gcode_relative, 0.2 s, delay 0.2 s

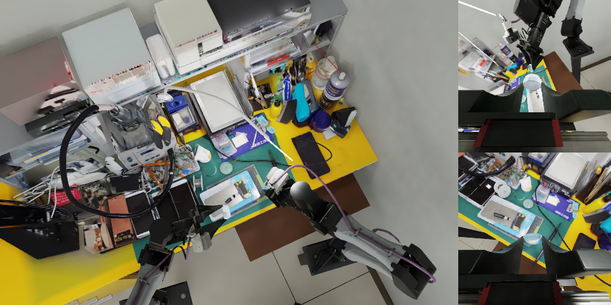R 251 -135 119, 71 52 -48, 62 -78 7, 43. L 193 38 200, 2 -100 -5, -88 1 -47, 41. Camera 22 52 1463, 26 -7 -96, -27 -96 -1

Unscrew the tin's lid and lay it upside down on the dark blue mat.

T1 G91 G1 X24.1 Y-3.7 Z-2.7 A1.4 B-1.1 C-4.3 S0.0
T2 G91 G1 X6.6 Y8.4 Z4.7 A-1.2 B0.7 C2.8 S0.0
